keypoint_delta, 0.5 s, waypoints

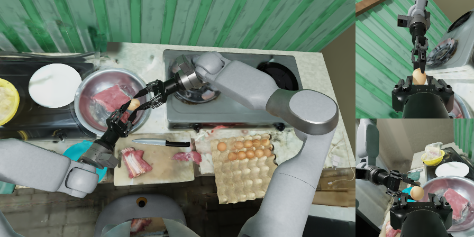R -27 780 331, -82 49 -29, -15 31 94, 57. L -38 783 320, 46 14 88, 56 72 -41, 40. Camera 1137, 15 93 33, 99 -16 0

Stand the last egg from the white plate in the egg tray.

R492502496499503513503495484 L500500500494492504506508496
